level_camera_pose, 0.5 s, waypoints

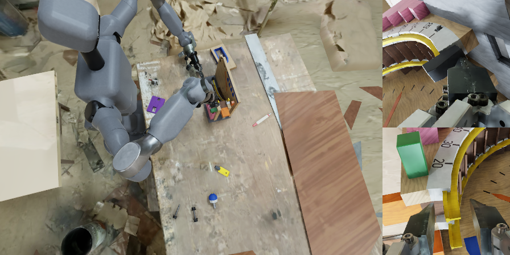R 153 866 384, 46 86 21, -24 -10 96, 34. L 93 1047 632, 43 33 -84, 38 78 50, 0. Camera 1088, 1 96 26, 100 -1 0
R538717346546586521476490596034 L523762408543533416538578550000

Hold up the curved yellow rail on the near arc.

R538718346546586521476489596029
